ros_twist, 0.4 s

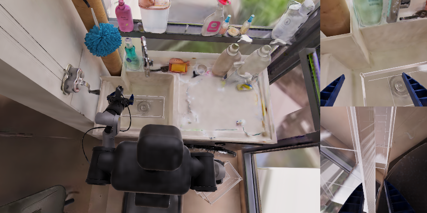R -27 -483 -380, -8 -35 -93, 74 60 -29, 32. L 433 222 81, 79 -11 -61, -14 -99 -1, 102. Camera -2 -22 1209, 31 0 -95, 6 -100 2

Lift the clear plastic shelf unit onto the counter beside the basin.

right_twist: {linear: {x: 0.003, y: 0.003, z: -0.001}, angular: {x: 0.00, y: 0.00, z: 0.00}}
right_gripper: {position: 0.029}
left_twist: {linear: {x: 0.000, y: 0.000, z: 0.000}, angular: {x: 0.00, y: 0.00, z: 0.00}}
left_gripper: {position: 0.102}
